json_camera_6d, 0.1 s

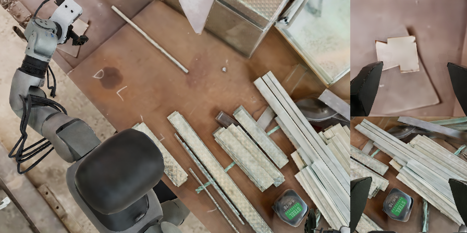R 336 224 844, 24 -65 72, 94 33 -1, 82. L -278 -241 1106, 31 -21 93, 75 66 -10, 71. Camera 1090, 0 -17 -99
{"right": {"position": [0.336, 0.224, 0.844], "rotation": [0.233, -0.682, -0.693, 0.942, 0.335, -0.013], "gripper": 0.082}, "left": {"position": [-0.278, -0.241, 1.106], "rotation": [0.588, -0.723, -0.362, 0.747, 0.658, -0.100], "gripper": 0.071}}

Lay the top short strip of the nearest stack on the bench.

{"right": {"position": [0.336, 0.224, 0.844], "rotation": [0.233, -0.682, -0.693, 0.942, 0.334, -0.013], "gripper": 0.082}, "left": {"position": [-0.232, -0.210, 1.069], "rotation": [0.737, -0.504, -0.451, 0.496, 0.856, -0.146], "gripper": 0.071}}
